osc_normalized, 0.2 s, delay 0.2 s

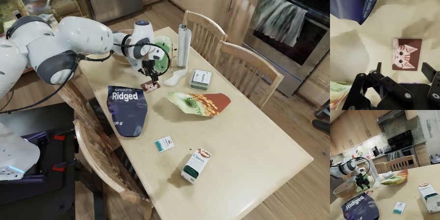R 651 306 71, 3 -8 -100, -23 97 -9, 88. Camera 502 -491 915, 16 55 -82, 96 -28 0

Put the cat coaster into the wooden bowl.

[0.000, 0.005, -0.028, 0.005, -0.004, 0.004, -0.98]
